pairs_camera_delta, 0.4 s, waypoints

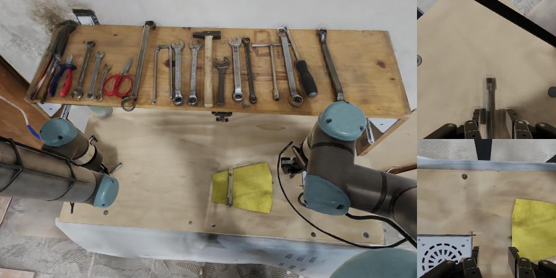R 258 99 760, 5 43 90, -100 -4 8, 42. L -356 117 939, 5 44 90, -68 -64 35, 38. Camera 893, -5 -44 -90

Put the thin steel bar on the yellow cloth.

R: position x=+0 y=+0 z=+0 grip=-1 | L: position x=+6 y=+2 z=-1 rotation rx=-0.1 ry=+0.0 rz=+0.0 grip=+1
